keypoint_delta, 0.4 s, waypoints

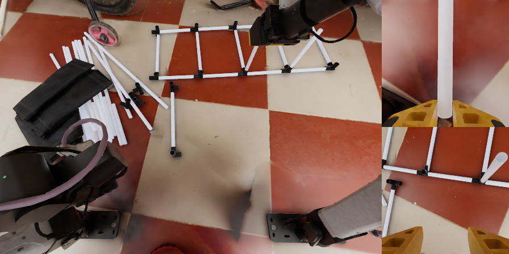R 174 315 371, -30 85 43, 95 22 23, 39. L -237 460 44, -15 97 19, 89 5 44, 11. Camera 558, -2 92 39, 100 2 0

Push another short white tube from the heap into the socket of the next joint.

R460455475442462468435495482 L557500510523459583540466604
